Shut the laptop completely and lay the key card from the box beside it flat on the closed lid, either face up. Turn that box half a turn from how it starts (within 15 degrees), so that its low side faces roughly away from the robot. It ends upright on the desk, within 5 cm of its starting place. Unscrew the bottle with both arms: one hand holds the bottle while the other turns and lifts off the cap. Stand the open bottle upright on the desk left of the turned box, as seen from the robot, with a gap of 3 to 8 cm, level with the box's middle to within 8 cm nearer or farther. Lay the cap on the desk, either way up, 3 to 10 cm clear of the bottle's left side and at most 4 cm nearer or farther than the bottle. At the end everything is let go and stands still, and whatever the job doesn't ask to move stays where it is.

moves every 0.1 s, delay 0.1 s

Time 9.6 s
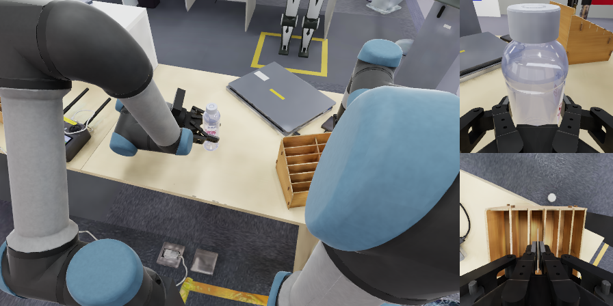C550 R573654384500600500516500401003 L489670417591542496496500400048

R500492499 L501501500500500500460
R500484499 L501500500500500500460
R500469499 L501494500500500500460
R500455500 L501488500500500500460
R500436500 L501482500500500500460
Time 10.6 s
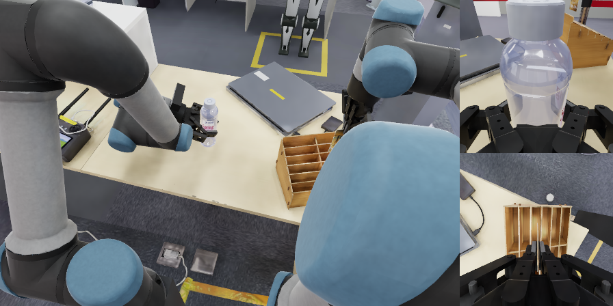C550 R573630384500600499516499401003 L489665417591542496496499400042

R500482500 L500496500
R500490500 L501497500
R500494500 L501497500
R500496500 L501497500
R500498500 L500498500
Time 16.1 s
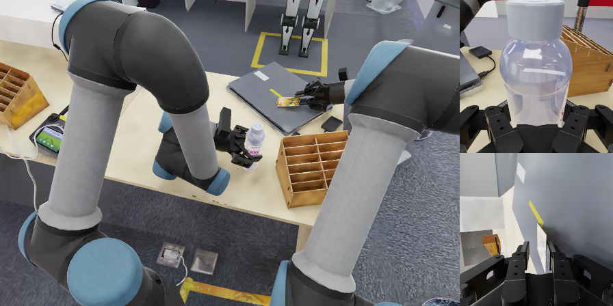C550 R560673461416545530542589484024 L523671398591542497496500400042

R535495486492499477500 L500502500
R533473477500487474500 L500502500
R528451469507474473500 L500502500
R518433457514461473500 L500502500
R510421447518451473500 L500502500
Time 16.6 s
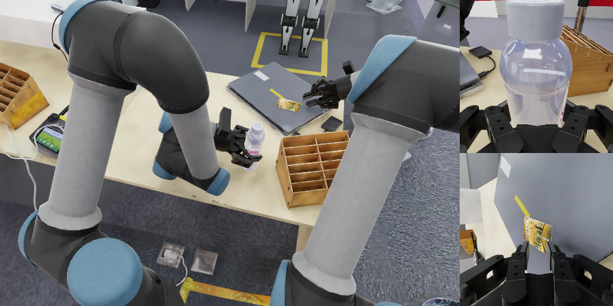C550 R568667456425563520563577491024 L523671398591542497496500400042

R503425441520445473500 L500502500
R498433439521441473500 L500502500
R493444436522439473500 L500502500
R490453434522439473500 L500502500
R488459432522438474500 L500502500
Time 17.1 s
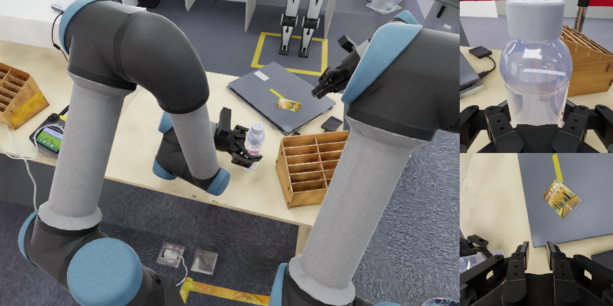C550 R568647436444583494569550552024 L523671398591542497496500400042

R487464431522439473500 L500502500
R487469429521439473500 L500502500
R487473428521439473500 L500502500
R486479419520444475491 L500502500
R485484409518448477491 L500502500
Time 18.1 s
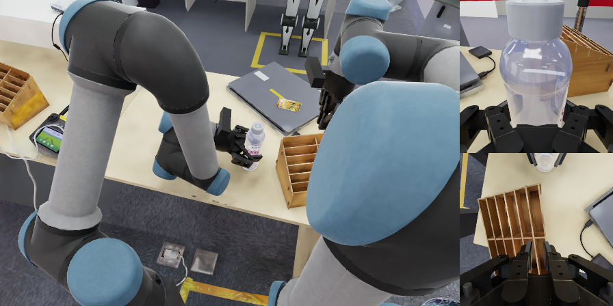C550 R559639390496600497494503600014 L523671398591542497496500400042

R494538460504490496500 L500502500
R496529475502495498500 L499502500
R498519485 L499502500
R499510492 L499502500
R500505495 L499502500
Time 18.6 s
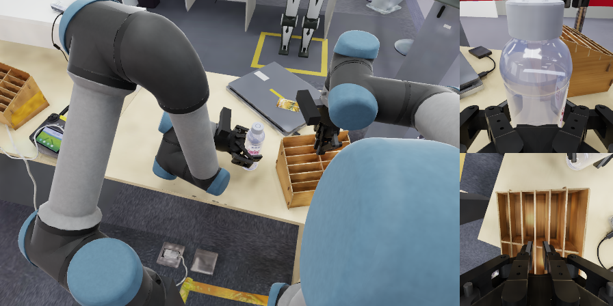C550 R558648380499600500486500599014 L523671398591542497496500400042

R500502497 L500502500
R500501498 L499502500
R500500498 L499502500
L499502500
R500506498 L499502500
R499513498 L500502500
R500521499 L500502500
R500528499 L499502500
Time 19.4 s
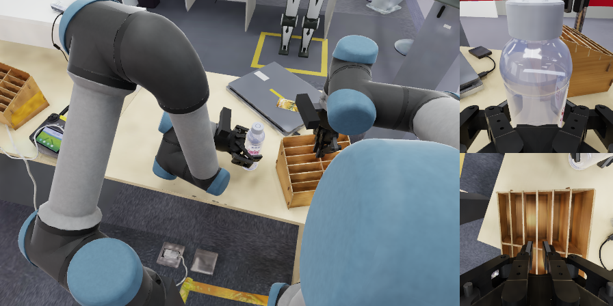C550 R558651380500600500486500599014 L523671398591542496496500400042

R500528499 L499502500
R500527499 L499502500
R500524498 L499502500
R500522498 L499502500
R500516498 L499502500
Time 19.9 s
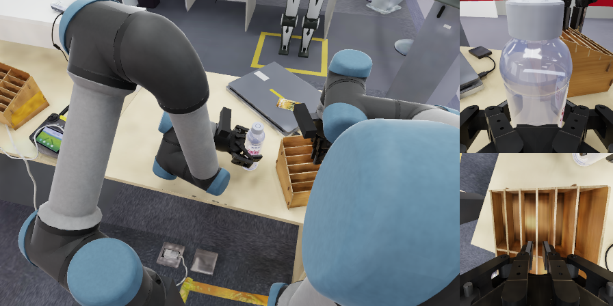C550 R558658380500600500486500599014 L523671398591542496496500400042

R500511499 L499502500
R500507499 L499502500
R500504499 L499502500
R500503498 L499502500
R500502498 L499502500
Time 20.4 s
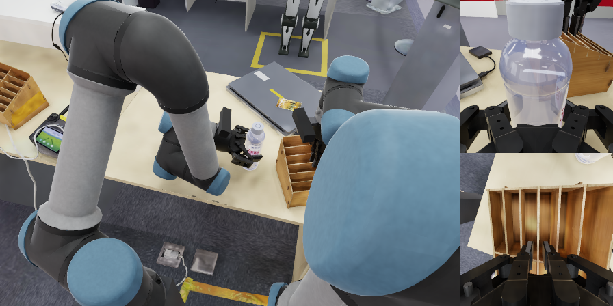C550 R558660380500600500486500599014 L523671398591542496496500400042

R499502498500500500486 L499502500
R500501498500500500486 L499502500
R500501499500500500486 L499502500
L499502500
R500496499 L499502500
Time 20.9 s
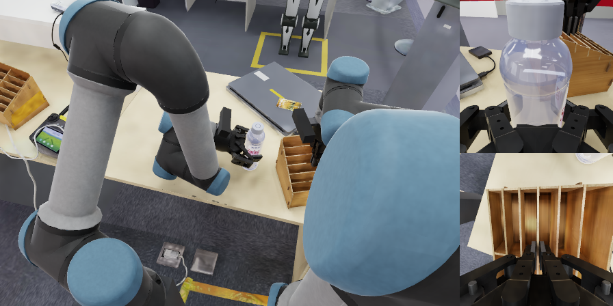C550 R558660380500600500486500599004 L523671398591542496496500400042

R500491499 L499502500
R500486499 L499502500
R500482500 L499502500
R500484500 L499502500
R500487501 L499502500
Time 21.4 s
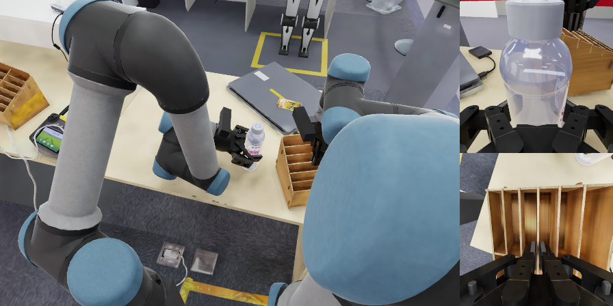C550 R557657379499600500486500599004 L523671398591542496496500400042

R500491501 L499502500
R500494501 L499502500
R500495501 L499502500
R500496501 L499502500
R500497501 L499502500
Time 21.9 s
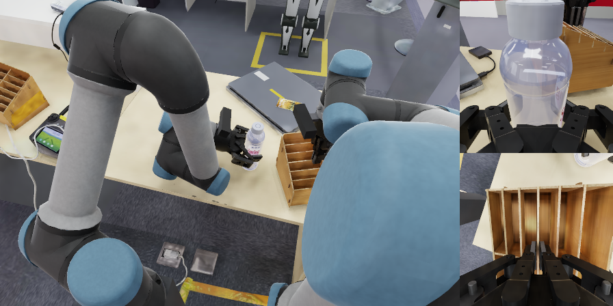C550 R557656379499600500486500599004 L523671398591542496496500400042

R500497501 L499502500
R501498501 L499502500
R501498501 L499502500
R501498502500505500496 L499502500
R501498502500510500496 L499502500
R501498505500524500496 L499502500
R501498506500537500496 L499502500
R501499508500550500496 L499502500
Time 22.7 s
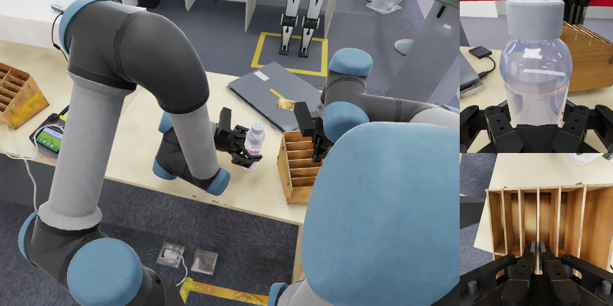C550 R557656380500600500497500600004 L523671398591542496496500400042

R502499509500559500496 L499502500
R503500510500565500496 L499502500
R505500510500568500496 L499502500
R506500510500570500496 L499502500
R507500509500571500496 L499502500
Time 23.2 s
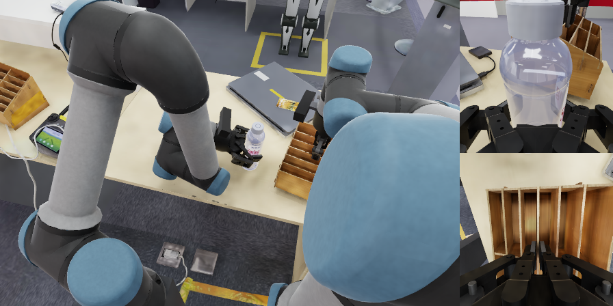C550 R558656382500600500557500582004 L523671398591542496496500400042

R509500508500571500496 L499502500
R510500507500571500496 L499502500
R511500506500571500496 L499502500
R512500504500571500496 L499502500
R512500503500571500496 L499502500
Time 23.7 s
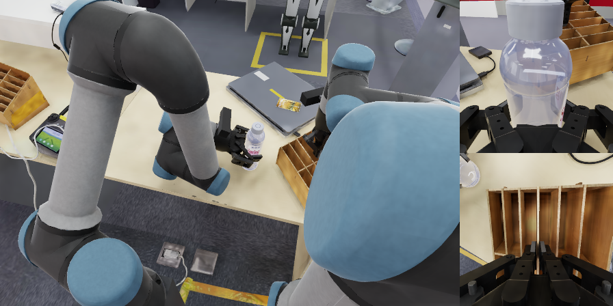C550 R561656384500600500598500522004 L523671398591542496496500400042

R512500501500571499496 L499502500
R512500500500571499496 L499502500
R512499498500571500496 L499502500
R511499496500570500496 L499502500
R510499495500570500496 L499502500
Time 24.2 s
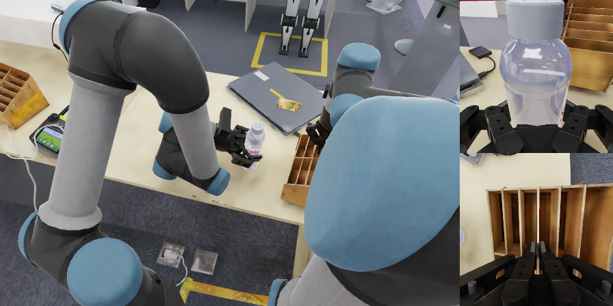C550 R564655384500600500587500451004 L523671398591542496496500400042

R508500493500570500496 L499502500
R507501491500570500496 L499502500
R506504491500562500496 L499502500
R505508492500554500496 L499502500
R503510494500539500496 L499502500
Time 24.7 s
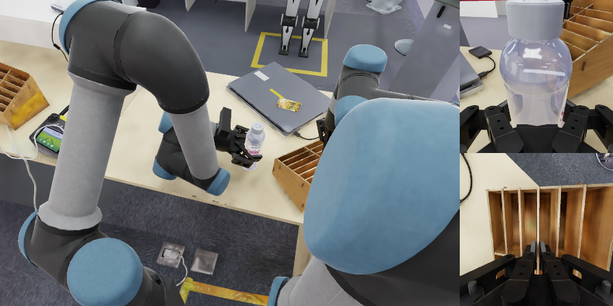C550 R566656382500600500535500406004 L523671398591542496496500400041

R502512495500526500496 L499502500
R501513497500515500496 L499502500
R501514498500508500496 L499502500
R501512498500504500496 L499502500
R501509498 L499502500
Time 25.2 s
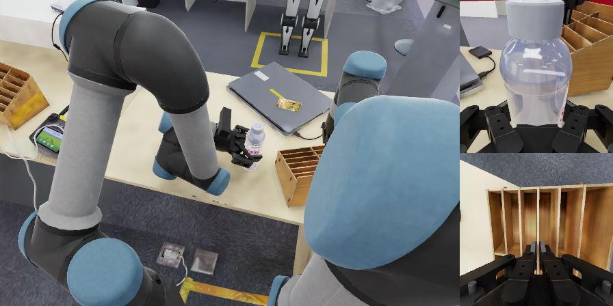C550 R566659381500600500515500401004 L523671398591542496496500400041

R501506498 L499502500
R501504499 L499502500
R501503499 L499502500
R501502499 L499502500
R500502499 L499502500
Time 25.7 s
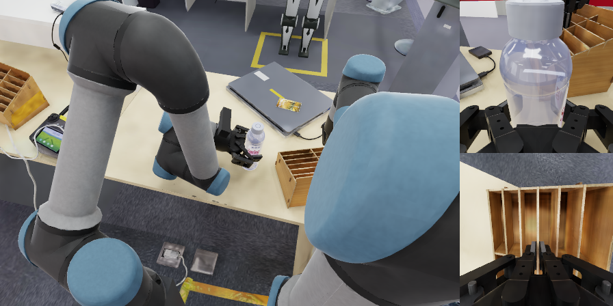C550 R566660381500600500514500401004 L523671398591542496496500400041

L499502500
L499502500
L499502500
L499502500
L499502500
L499502500
R500501499500500500514 L499502500
R500501499500500500507 L499502500
R500501499500500500507 L499502500
R500501499499500500507 L499502500
R500492499 L499502500
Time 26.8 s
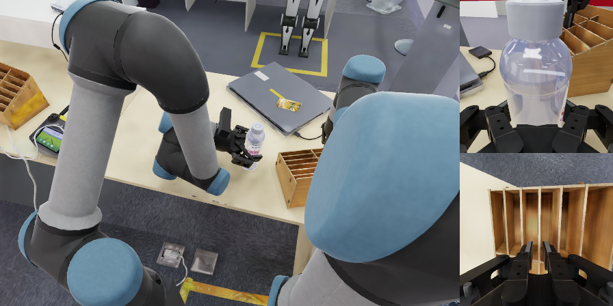C550 R566660381500600500514500401011 L523671398591542496496500400041

R500484500 L499502500
R500466501 L499502500
R499449502 L499502500
R486433506501500500514 L499502500
R474422510501500500514 L499502500
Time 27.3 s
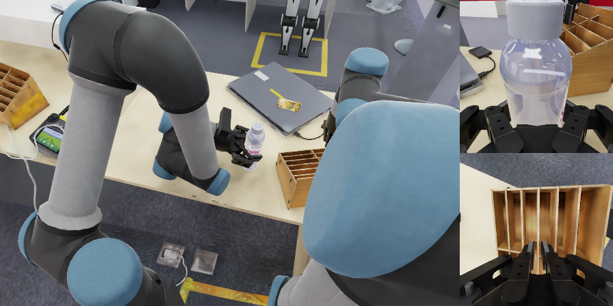C550 R565651381500600499513499401011 L523671398591542496496500400041

R450430518501499500530 L499502500
R431441525501499500529 L499502500
R415455530501499500533 L499502500
R405466533501500500532 L499502500
R400480535501500500519 L499502500
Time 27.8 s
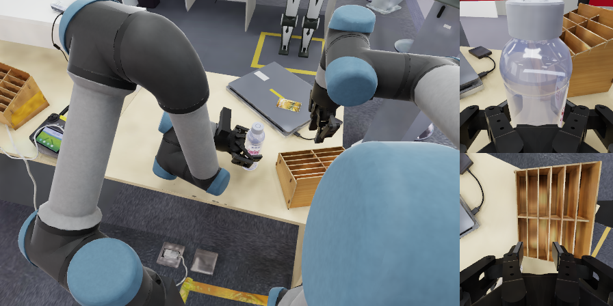C550 R549636387500600500514500401041 L523671398591542496496500400041

R398491535500500500517 L499502500
R410505531 L499502500
R423515526 L499502500
R446525518 L499502500
R466531512 L499502500
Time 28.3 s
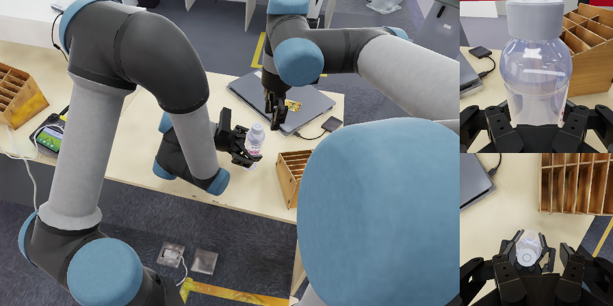C550 R522636396500600499514499401057 L523671398591542496496500400041

R481531507 L499502500
R490529504 L499502500
R495521502 L499502500
R497513501 L499502500
R498507501 L499502500
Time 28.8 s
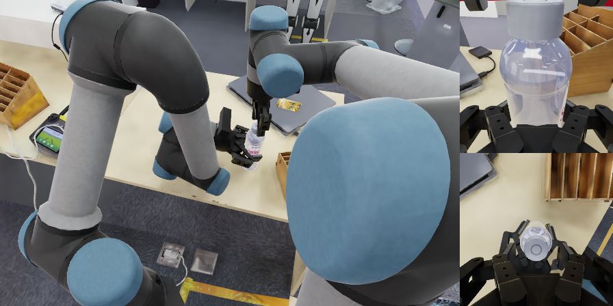C550 R518644398500600500514500401057 L523671398591542496496500400041

R498503500 L499502500
R498501500 L499502500
L499502500
L499502500
L499502500
R500500501 L499502500
R502500502 L499502500
R502500502 L499502500
R502500502 L499502500
R502499502501500500460 L499502500
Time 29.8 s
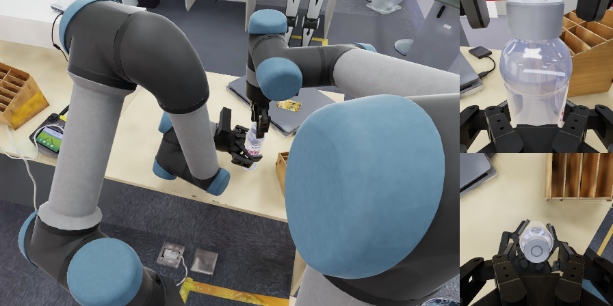C550 R518645398500600499514499401057 L523671398591542496496500400041

R502499501501500500460 L499502500
R501499501501500500460 L499502500
L499502500
R501499500500500500460 L499502500
R501499500500500500468 L499502500
